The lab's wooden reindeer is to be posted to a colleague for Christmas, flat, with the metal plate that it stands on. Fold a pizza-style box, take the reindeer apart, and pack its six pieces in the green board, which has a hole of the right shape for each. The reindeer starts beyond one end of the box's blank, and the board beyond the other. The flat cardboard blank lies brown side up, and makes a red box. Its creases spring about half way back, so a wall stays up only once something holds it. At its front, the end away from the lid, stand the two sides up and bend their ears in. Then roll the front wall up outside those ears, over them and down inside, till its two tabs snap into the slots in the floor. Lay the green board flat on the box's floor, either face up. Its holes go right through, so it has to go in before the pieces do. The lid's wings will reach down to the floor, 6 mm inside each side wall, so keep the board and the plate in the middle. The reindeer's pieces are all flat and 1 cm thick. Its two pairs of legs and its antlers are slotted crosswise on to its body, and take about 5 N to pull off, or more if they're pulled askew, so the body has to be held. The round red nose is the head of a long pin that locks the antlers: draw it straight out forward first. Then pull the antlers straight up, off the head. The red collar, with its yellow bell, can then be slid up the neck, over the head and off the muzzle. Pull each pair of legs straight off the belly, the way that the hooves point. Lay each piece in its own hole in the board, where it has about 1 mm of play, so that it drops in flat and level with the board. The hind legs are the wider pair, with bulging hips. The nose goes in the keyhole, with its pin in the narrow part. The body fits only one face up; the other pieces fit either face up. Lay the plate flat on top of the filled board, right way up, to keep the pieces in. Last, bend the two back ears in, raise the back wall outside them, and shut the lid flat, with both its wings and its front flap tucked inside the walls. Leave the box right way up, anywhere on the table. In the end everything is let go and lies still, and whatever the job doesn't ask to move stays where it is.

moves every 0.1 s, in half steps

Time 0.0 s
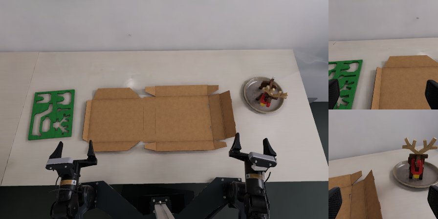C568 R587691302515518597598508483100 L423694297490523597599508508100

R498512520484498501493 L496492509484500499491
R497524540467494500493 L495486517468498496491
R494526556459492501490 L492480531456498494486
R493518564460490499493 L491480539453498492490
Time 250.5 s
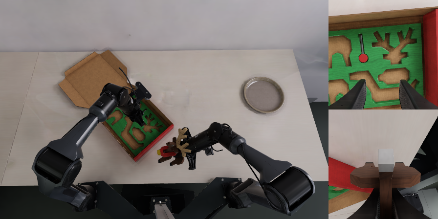C568 R517715289441578481511484402010 L478704327520598507557494418040

L564436414505530462514
L565434420507530461510
L565432420509530461514
L565432420509530461510
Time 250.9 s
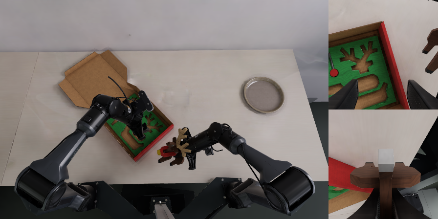C568 R517715289441578481511484402010 L487692313541591505541487410059

L565430420507528461514
L565430420507528461510
L563430418507528461513
L564432416507530461508
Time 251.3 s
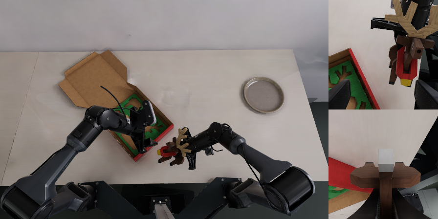C568 R517715289441578481511484402010 L497681300560580501522485404076

L562460436504522468500
L556488457502514478500
L540504481500506488500
L534514494501500494500
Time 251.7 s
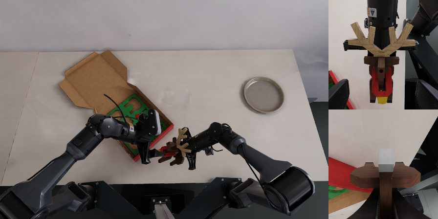C568 R517715289441578481511484402010 L504677293568573496511485402078

L531520499
L528526501
L522524504
L520520504
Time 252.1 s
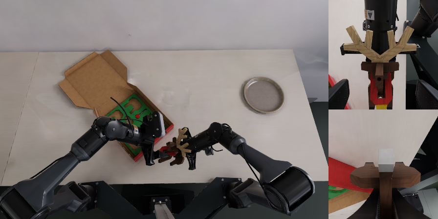C568 R517715289441578481511484402010 L507679292569573497511485402078

L520520504
L520522504
L520522504
L520522502
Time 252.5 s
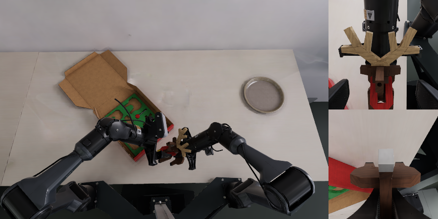C568 R517715289441578481511484402010 L509681292569572497511485402078

L518518501
L512514502
L509512504
L508512503
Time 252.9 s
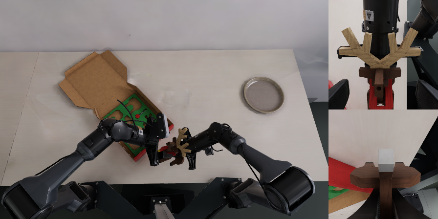C568 R517715289441578481511484402010 L510682292569572497511485402078

L508510503
L508510503
L508510503
L508510503
L508510503
L508510501
L506508501
L502504500
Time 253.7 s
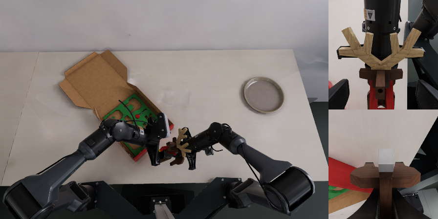C568 R517715289441578481511484402010 L511683293569572497512485402078

hold
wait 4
L510508502500500498500
L516510503
L520512504501500496500
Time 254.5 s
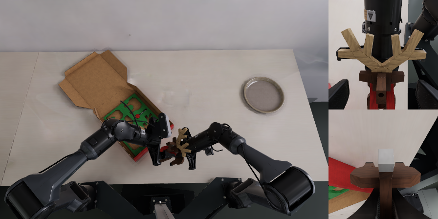C568 R517715289441578481511484402010 L512684293570572497512484402078

L514508502
L512508502
L512508500
L510506500
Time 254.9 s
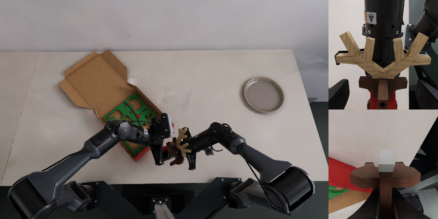C568 R517715289441578481511484402010 L514686293570571497512484402078

L510508500500500500494
L511510498500500500494
L508508499
L506504499
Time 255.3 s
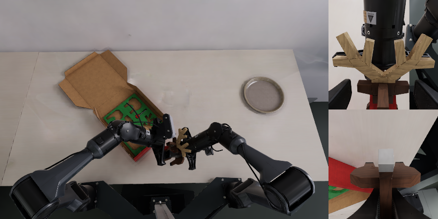C568 R517715289441578481511484402010 L516687293570571497512484402072

hold
hold
hold
hold
L500498500500502498460
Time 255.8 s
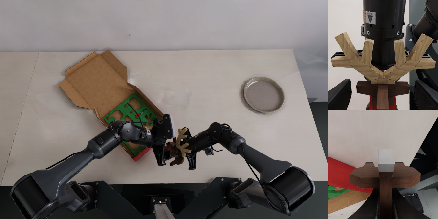C568 R517715289441578481511484402010 L516687293570571497512484402065

L500498500500502498460
L500498500500500500460
L500498500500500500460
L500498500500500500460
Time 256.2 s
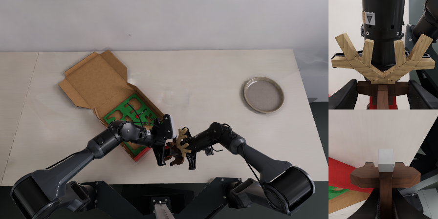C568 R517715289441578481511484402010 L516687293571571497511485402057

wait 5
R498502500 L502496500
R494504499 L506494501
R492508499 L508490501
R490510498 L509488504
R488512498 L513486504
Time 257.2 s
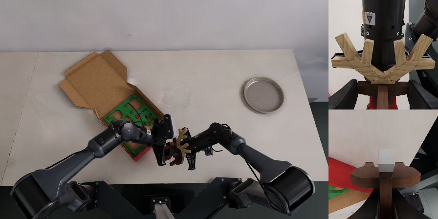C568 R516715289440578481510484402010 L516687293569572496511484402057

R487514496 L515482505
R487514496 L519478505
R485514495 L521474506501498494490
R487516496 L523472506503498494490
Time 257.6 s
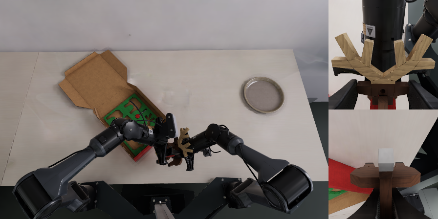C568 R515716288440578481511484402010 L518686293569572496510484402057

R488516498 L521476506
R491514503 L513486504
R493514503 L511488506
R495514503 L511488508
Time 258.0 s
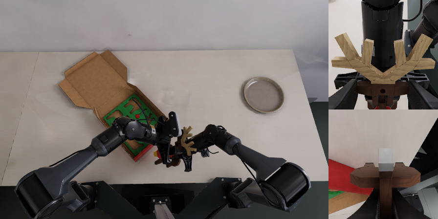C568 R513717287440577480511484402010 L520683294570571497511485402057

R495516503 L511486508
R497514504 L508490503
R498512502 L504494501
R500510502
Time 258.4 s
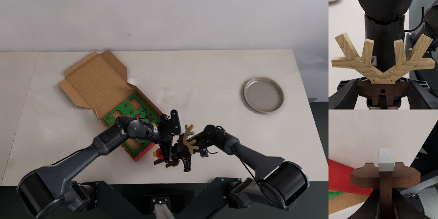C568 R512717287440577481511484402010 L522682295571571498511485402057

R502510502
R501510504
R501510504
R501510504
R501510504
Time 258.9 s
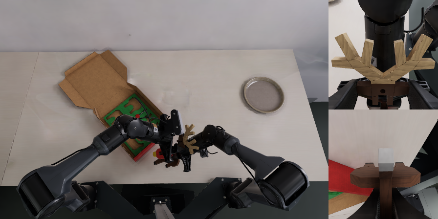C568 R512718287440578480511484402010 L522681295570571497511485402057

R501510504
R502508502
R502504500
hold
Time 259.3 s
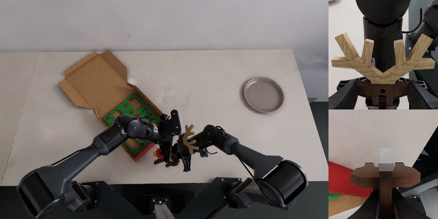C568 R512719288440578481511484402010 L522682295570571497511485402057

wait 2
L476508520496490511490
L455516539494480523490
L459514533494482521490
L450520544495476526490
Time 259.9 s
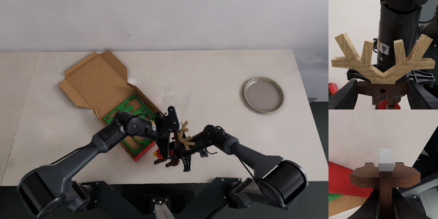C568 R512719288440578481511484402010 L517683298563578500520484403057

L443522549495474530490
L454518541496478524490
R509496518510512502491 L450528542493478525490
R518490536520524502491 L447538545493478527490
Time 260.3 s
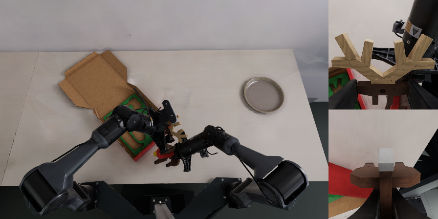C568 R513719288440579484509486401010 L509687305551586505533485407057

R518488538520522502491 L455534539494480523490
R518482546522526502491 L455542539493480525490
R519480550524530502491 L452550540493480527490
R520480546522528502491 L455548537493480525490
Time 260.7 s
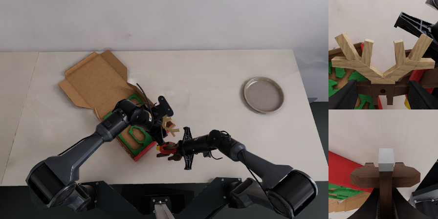C568 R516718294439580501497498400010 L502694311537593506545488411057

R522480547524528502491 L455556537493480525490
R522480549524528504491 L455562537493482525490
R522480549524528502491 L457566537493482525490
R521480551524530502491 L455570537493482527490
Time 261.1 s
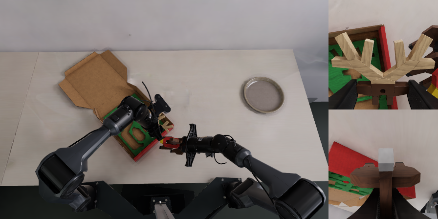C568 R519716300440578518483510402010 L496704316522597505555491417057

R523478551524530502491 L455572537491482527490
R524480549526530503491 L455572535491482527490
R523480551526530501491 L458574533491482525490
R525480553528530501491 L460576531493484525490
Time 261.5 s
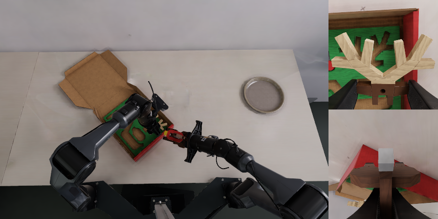C568 R523715307445575536468521408010 L490717321507600501563496423057

R523478551526530501491 L464568528494486521490
R529480556529532499491 L474564522498490514490
R531478563531538499491 L483560517501492508490
R536480571533540496491 L492562513
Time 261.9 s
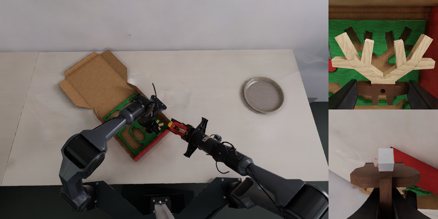C568 R527713315454569556453534419010 L486727323499600498567499426057

R540482574534544494491 L493568507
R542492574530546489491 L493548505
R544496575530544489491 L495526503
R544496575528546489491 L497508504
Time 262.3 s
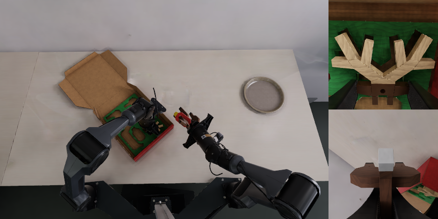C568 R534714326474562574439548438010 L486734324499600498568500427057

R541492578530546491491 L497504504
R533490575528542491491 L496504501
R531488566526538492491 L496504501
R525488555523532494491 L496504501
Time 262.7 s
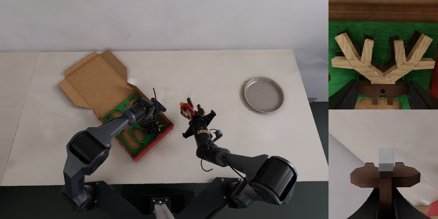C568 R540716336495554584431559458010 L486734324499600498568500427057

R516486537517522497491 L496504501
R510486532514518499491 L496504501
R509486530513516498491 L496504501
R509486530513514498491
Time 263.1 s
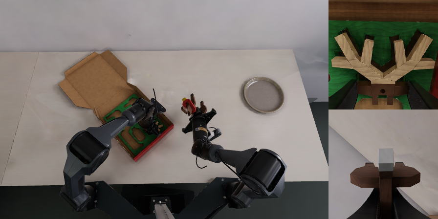C568 R542716340505550587429563468010 L486735324499600499568500427057

R509486528513514498491
R509486528513514498491
R511486528513514498491
R512486526513514498491
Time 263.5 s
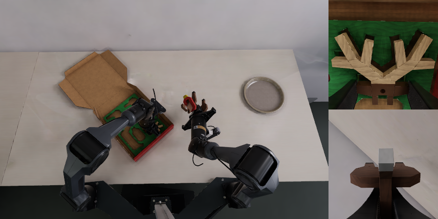C568 R544717343511547588429565474010 L486735324499600499568500427057

R508486522512510500491
R505484517510508500491
R504484513508504501491
R502484513508502501491
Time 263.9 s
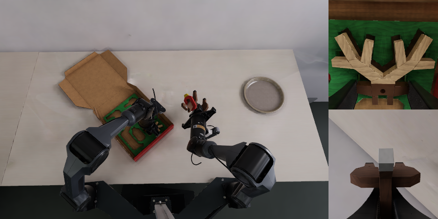C568 R544717344513545588428566477010 L485735324499600499568500427057

R502484513508502501491
R502484513508502501491
R502484513506502499491
R502484511506502499491
R502484513506502499491
R502484513506502499491
R502484513506502499491
R502484511506502499491
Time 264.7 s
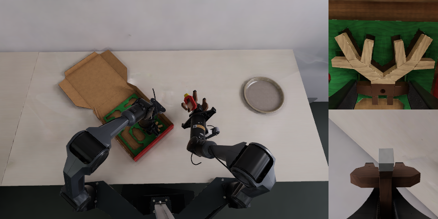C568 R544717344513545588428565478010 L485735324499600499568500427057

R502486511506502499491
R503488509506502499491
R503488509
R503490509
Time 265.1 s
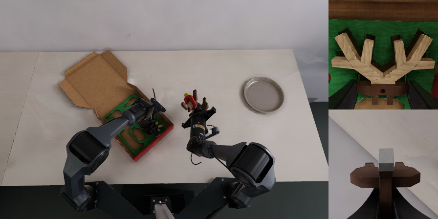C568 R544716344514544589428566478010 L485735324499600499568500427057

R503490509
R503490509
R501490508
R501490508
R501490508
R503488509
R501488508
R501490506
R501492506
R501492504
R501492504
R501492504
R501492504
R501492504
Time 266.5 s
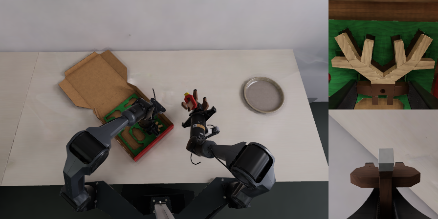C568 R544716344514543589428566479010 L485735324499600499568500427058

R501494504
R499496504
R499496504
R498496502
R498498502
R498498502
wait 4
L502506502
L501510504500500498490
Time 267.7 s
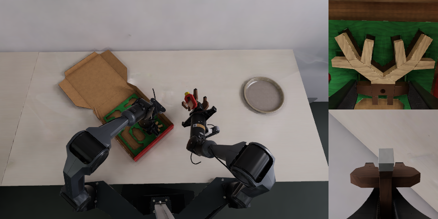C568 R545715345515543589428566480010 L486735324499600499568500427058

L501514504
L500518502
L500520498
L499522496
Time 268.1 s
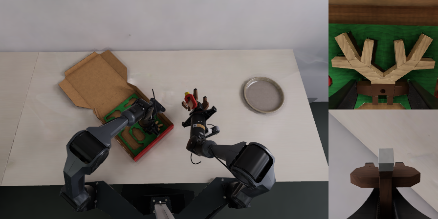C568 R545715345514543589428566480010 L486736325500600501568501427058

L499518496
L499514496
L501510496
L501510496
L500510498
L501510496
L501510496
L501510496
L501510496
L500510498
L500510498
L500508498
L500508498
L498510498
L496512499
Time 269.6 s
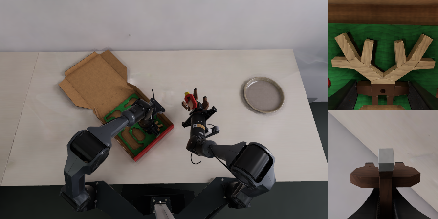C568 R545715345514543589428566480010 L485737325500600500568500427058

L496514499
L494516499
L494518497
L496520497
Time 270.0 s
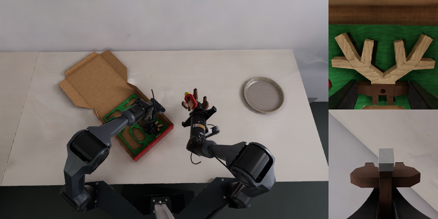C568 R545715345514543589428566480010 L485737325500600501567500426058

L496518497
L494518497
L496518497
L494518497
L494518497
L494518497
L496518497
L496518497
L494518497
L496518497
L496518497
L494518497
L494518497
L495516495
L495516493
L496516491
L496518491
L496520491
L496522491
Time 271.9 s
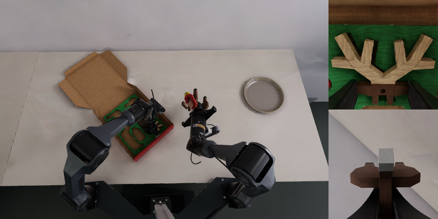C568 R544715345514543589428566480010 L485737325501600501567500426058

L496522491
L496522491
L496522491
L496522491
L496522491
L496522491
L496522491
L496522491
L496522491
L496522491
L495522493
L495522493
L496522491
L496512491
L496504491
L496496489
L496486489
L496484487
L499480486
L498486489
L499494492
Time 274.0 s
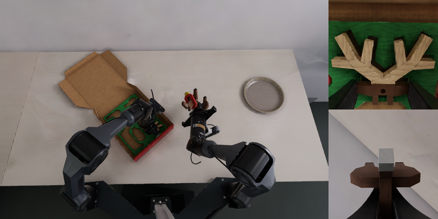C568 R544715345514543589428566480010 L485736324500600500568500427058

L499502494
L499504494
L499508494
L501510496
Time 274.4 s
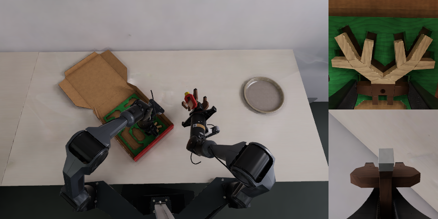C568 R544715345514543589428566480010 L484737324499600499568500427058

L502512498
L502516498
L502516498
L503516496
L501516496
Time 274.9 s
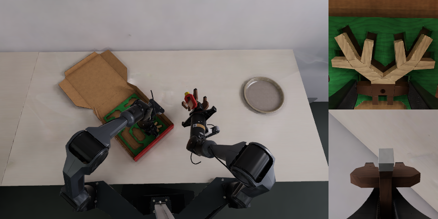C568 R544715345514543589428566480010 L485737324500600500568500427058

L501514496
L501514496
L501516496
L501516496
L501516496
L501514496
L501514496
L501516496
L501514496
L501516496
L502506498
L502498498
L502490498
L502484500
L503480505
L506476509
L505484507
L504494503
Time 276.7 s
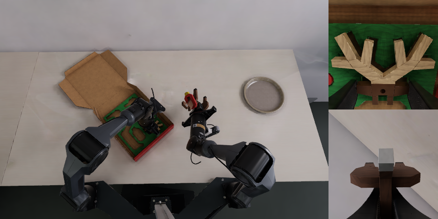C568 R544715345514543589428566480010 L486735325500600500568500427058

L500502500
L500506498
L502506498
L500508498
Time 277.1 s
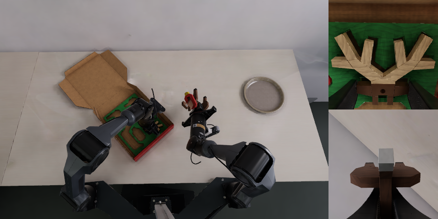C568 R544715345514543589428566480010 L485736325500600499568500427058

L500510498
L500512498
L500508498
L500506498
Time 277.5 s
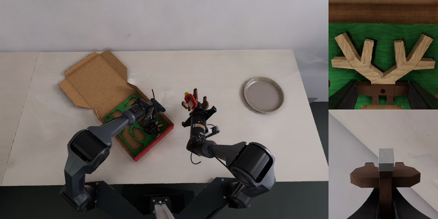C568 R544715345514543589428566480010 L486737325500600500568500426058

L500506498
L498506498
L500504498
L500506498
L498506498
L500504498
L500506498
L500506498
L500504498
L500506498
L498506498
L501504496
L501502496
L501504494
L501504494
L501504494
L501504494
L501506496
L499508496
L498508498
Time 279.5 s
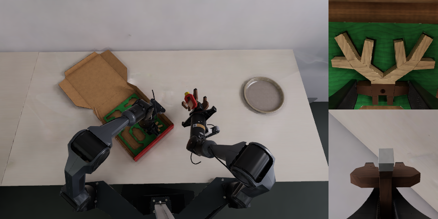C568 R544715345514543589428566480010 L486737325500600500568500427058

L498510498
L500510498
L500508498
L498508500
L498508498
L500510498
L500510498
L500508498
L498508498
L498508498
L500508498
L500510498
L498508498
L498508498
L500508498500500500514
L500506498500500500506
L498506498
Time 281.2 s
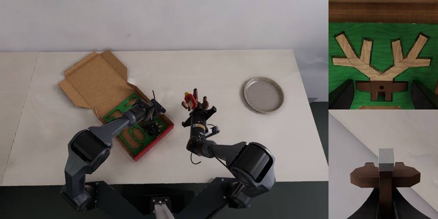C568 R544715345514543589428566480010 L486737324500600500568500427065

L498504498
L498500498
L498498498
L499486496
L499474496
L499476496
L502478498
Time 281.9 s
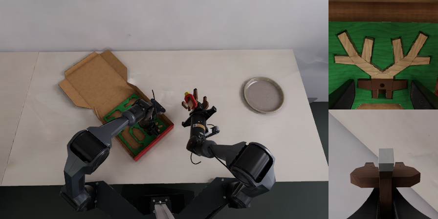C568 R544715345514543589428566480010 L486737324500600500568500427064

L502482500
L504484501
L504482503
L504484503
L504484503
L504484501
L504484503
L504484503
L504484503
L504484503
L504484503
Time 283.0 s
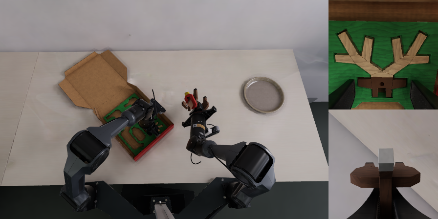C568 R544715345514542589428566480010 L486736324500600500568500427064

L504486501
L502488500
L502488500
L502490500
L502490500
L502490500
L502490500
L502490500
L502492502
